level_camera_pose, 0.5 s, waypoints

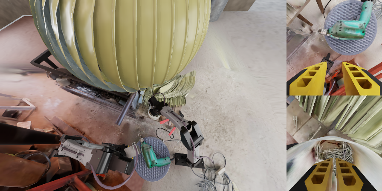R 59 833 291, -11 97 21, 87 -1 50, 4. L -123 673 -31, 29 95 13, 42 -1 -91, 30. Camera 887, -5 87 49, 100 6 0
R515708323489597521587499550004 L469668242529595513542499409030

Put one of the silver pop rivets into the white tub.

R515707323488597523588500548000
